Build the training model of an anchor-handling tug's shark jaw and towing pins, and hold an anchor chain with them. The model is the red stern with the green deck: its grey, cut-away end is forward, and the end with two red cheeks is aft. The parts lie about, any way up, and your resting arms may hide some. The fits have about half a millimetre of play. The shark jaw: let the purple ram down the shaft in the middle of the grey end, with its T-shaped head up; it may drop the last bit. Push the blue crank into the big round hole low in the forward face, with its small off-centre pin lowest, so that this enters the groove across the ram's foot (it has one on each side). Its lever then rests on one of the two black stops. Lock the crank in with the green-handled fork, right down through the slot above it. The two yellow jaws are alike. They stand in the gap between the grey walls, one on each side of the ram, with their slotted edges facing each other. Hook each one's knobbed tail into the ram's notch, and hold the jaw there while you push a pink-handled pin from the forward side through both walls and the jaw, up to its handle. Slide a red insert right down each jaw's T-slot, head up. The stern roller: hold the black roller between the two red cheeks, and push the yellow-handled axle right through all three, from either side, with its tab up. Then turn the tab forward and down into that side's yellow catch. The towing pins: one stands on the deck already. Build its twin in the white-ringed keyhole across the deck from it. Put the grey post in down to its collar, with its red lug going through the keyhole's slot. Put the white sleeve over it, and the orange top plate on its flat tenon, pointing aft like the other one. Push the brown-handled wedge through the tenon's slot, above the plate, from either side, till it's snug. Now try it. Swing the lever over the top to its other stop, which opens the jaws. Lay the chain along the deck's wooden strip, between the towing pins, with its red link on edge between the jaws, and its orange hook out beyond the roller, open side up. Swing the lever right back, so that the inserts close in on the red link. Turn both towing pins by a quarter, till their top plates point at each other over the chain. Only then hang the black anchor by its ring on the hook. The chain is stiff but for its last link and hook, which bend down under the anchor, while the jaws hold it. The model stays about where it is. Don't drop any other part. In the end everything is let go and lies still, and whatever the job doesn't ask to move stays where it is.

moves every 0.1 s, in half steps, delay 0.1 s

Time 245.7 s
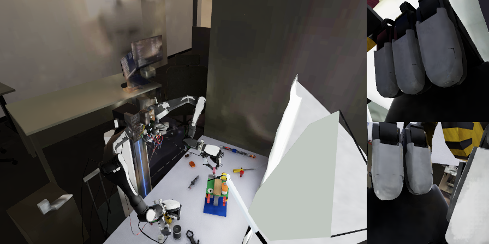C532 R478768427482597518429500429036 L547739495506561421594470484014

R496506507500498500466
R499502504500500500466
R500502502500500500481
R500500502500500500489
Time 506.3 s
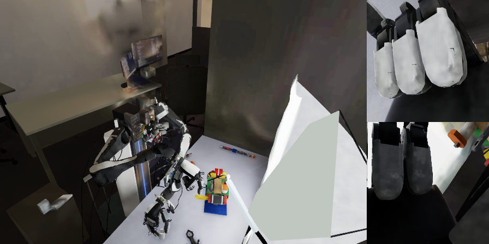C532 R503704425516599503410514542089 L472757404526575440412493453028

L551472546493492513490
L550464552492492517490
L555464555495492515490
L559464556497494514490
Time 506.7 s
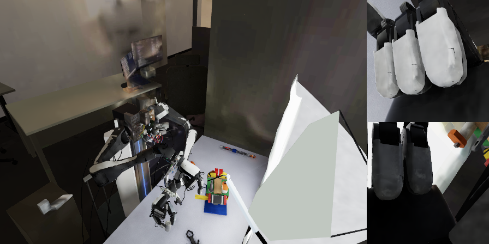C532 R503704425516599503410514542089 L479753411524575438415485450028

L557464556497494514490
L566450564501496515490
L570440575505498515490
L577426576506502510490
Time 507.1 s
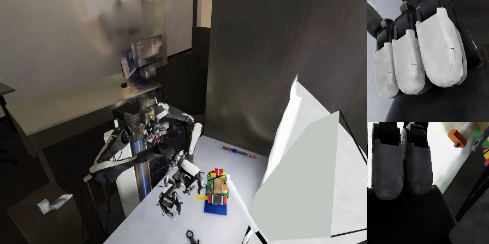C532 R503704425516599503410514542089 L487746422516577439419475447028

L579422577509504506490
L582416573513510499490
L579414569515512495490
L588404556514514485490
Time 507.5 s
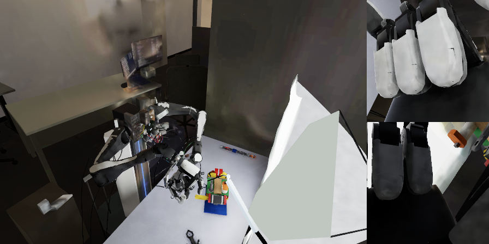C532 R503704425516599503410514542089 L498735437505585447419473449028

L587402550514516483490
L590400538507516477490
L590402530502516474490
L592410520491512474490
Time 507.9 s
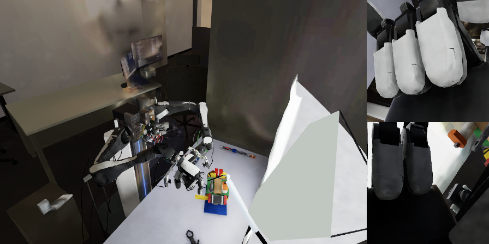C532 R503704425516599503410514542089 L512715448506590458410487458028

L591414514485510474490
L590430511480504477490
L587438507474500480490
L562472507480498487490
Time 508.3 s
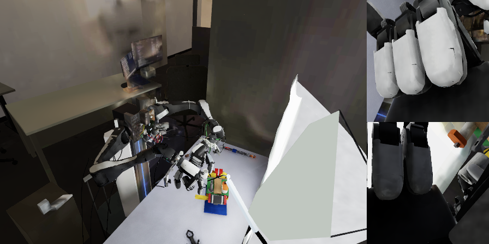C532 R503704425516599503410514542089 L528700450518583447406498465028

L539496507489498494490
L523506505495500497490
L512506503
L503506497
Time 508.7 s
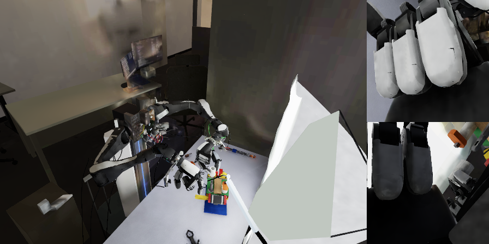C532 R503704425516599503410514542089 L536699451523578442407501464028

L493506492
L492506492
L495506493498502502490
L495508495
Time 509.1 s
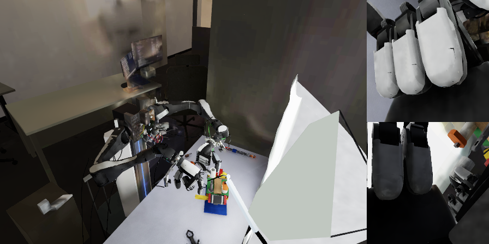C532 R503704425516599503410514542089 L536700451523578441407501464028

L497506497
hold
L500496498
L500496498
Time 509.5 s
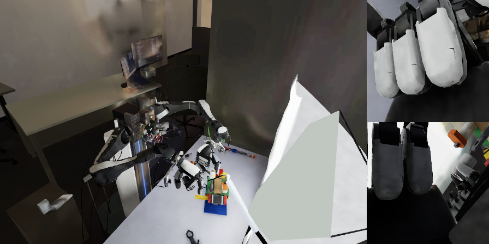C532 R503704425516599503410514542089 L536701450522578441406500465028

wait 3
L505504503496500499490
L509510506
L505516503
L498514498500500500490
L497512495
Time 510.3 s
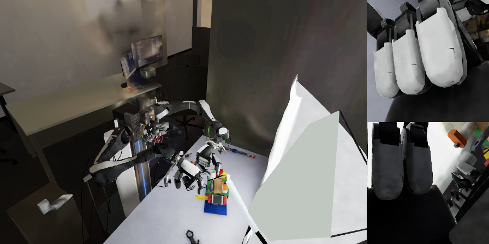C532 R503704425516599503410514542089 L536702450522576439406500465028

L497512497
L498512500
L500510500
L500510500
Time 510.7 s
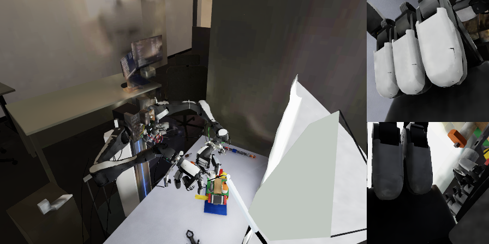C532 R503704425516599503410514542089 L536704450522576439406499465028

L500510500
L500510500
L500510500
L500510500
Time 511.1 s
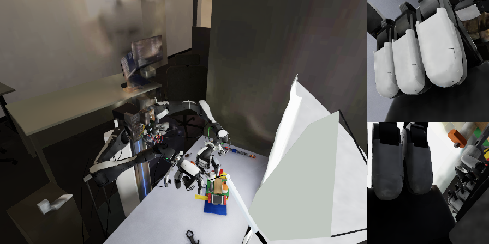C532 R503704425516599503410514542089 L536706450522576439406499465028

L500512500
L500512500
L500510500
L500506500
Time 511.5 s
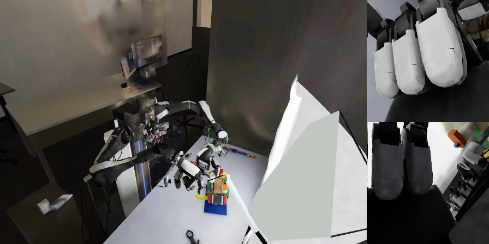C532 R503704425516599503410514542090 L536708450522576439406499465028

hold
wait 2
L502510500
L500518500
L500524500
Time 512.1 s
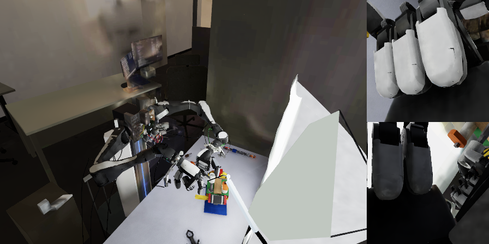C532 R503704425516599503410514542090 L536709450522576439406499465028

L500522500
L500514500
L500512500
L498512500
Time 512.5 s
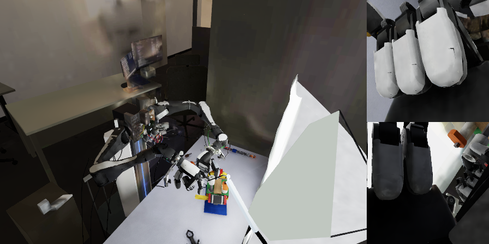C532 R503704425516599503410514542090 L536713450522576439406500465028

L500512500
L500510500
L500508500
L500508500
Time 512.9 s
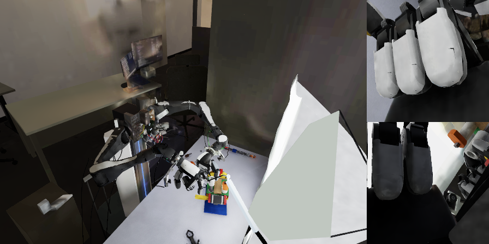C532 R503704425516599503410514542090 L536714450522576439406500465028

L500510500
L498506500
hold
hold
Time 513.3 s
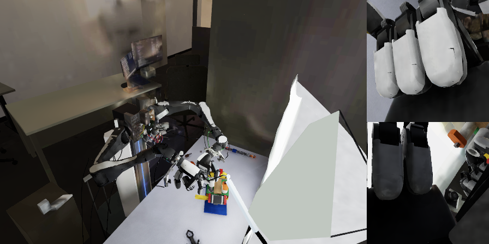C532 R503704425516599503410514542090 L536716450522576439406500465028

hold
L500510500
L500518500
L500526500
L500526500
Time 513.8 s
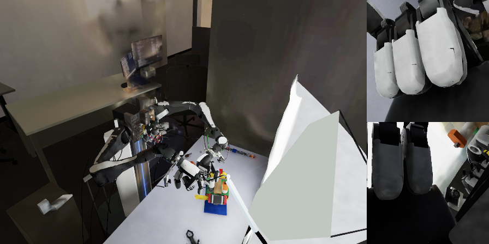C532 R503704425516599503410514542090 L536717450522576439406500465028

L500516500
L498512500
L500512500
L500516500
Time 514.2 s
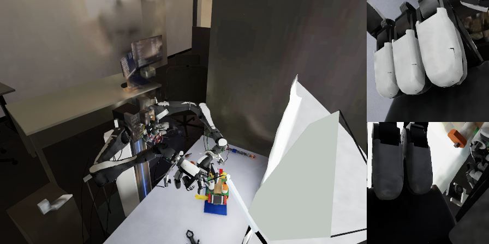C532 R503704425516599503410514542090 L536721450522576439406499465028

L500516500
L500512500
L498510500
L498510502
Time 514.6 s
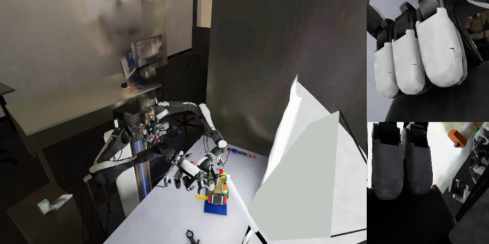C532 R503704425516599503410514542090 L536724450522576439406500465028

L498506502
L498504500
hold
hold
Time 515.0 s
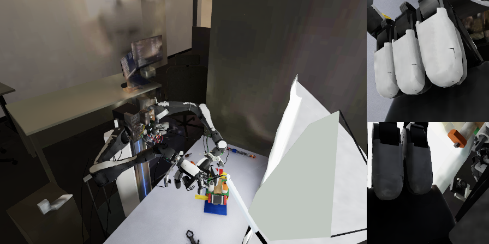C532 R503704425516599503410514542090 L536724450522576439406500465028

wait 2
R500496490493500503478 L500500500500502500523
R502494482487500503478 L498500500500502500523
R507490479484498500485 L499492506500500500516
R509486477479498502495 L501484513498500500511
